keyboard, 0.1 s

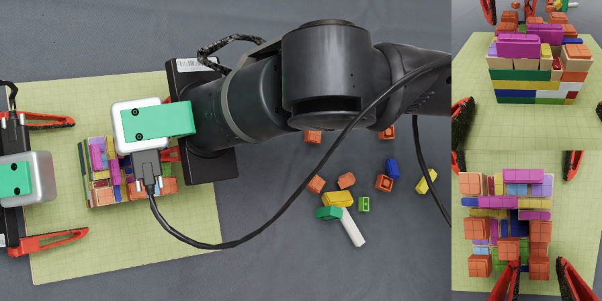R 213 646 100, -22 98 -3, -18 -1 98, 30. L 130 695 60, 93 34 15, 16 0 -99, 98. Camera 704, 39 91 12, 92 -39 0

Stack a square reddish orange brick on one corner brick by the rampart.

R> d1 r1
